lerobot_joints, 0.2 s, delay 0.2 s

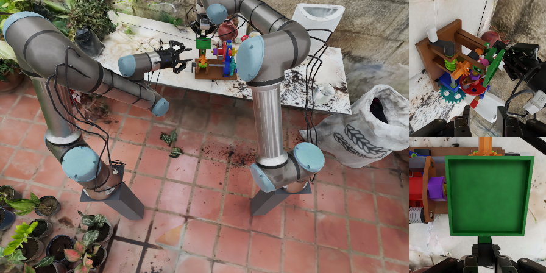R joints 108 -53 65 -113 -93 19, 712 -47 158, 22 3 -98, 2 100 3, 20. L joints 44 -71 129 -220 -98 64, 503 23 219, 55 -78 -30, 55 7 83, 40. Camera -341 3 944, 49 -4 -87, -4 -100 2
{"right_j1.pos": 108.4, "right_j2.pos": -53.4, "right_j3.pos": 64.7, "right_j4.pos": -113.4, "right_j5.pos": -92.7, "right_j6.pos": 19.4, "right_grip.pos": 23, "left_j1.pos": 43.7, "left_j2.pos": -71.4, "left_j3.pos": 128.9, "left_j4.pos": -219.9, "left_j5.pos": -98.3, "left_j6.pos": 63.7, "left_grip.pos": 45}

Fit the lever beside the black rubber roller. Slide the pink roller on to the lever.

{"right_j1.pos": 108.2, "right_j2.pos": -52.5, "right_j3.pos": 63.0, "right_j4.pos": -111.2, "right_j5.pos": -92.1, "right_j6.pos": 19.2, "right_grip.pos": 0, "left_j1.pos": 43.7, "left_j2.pos": -71.4, "left_j3.pos": 128.9, "left_j4.pos": -219.9, "left_j5.pos": -98.3, "left_j6.pos": 63.7, "left_grip.pos": 45}
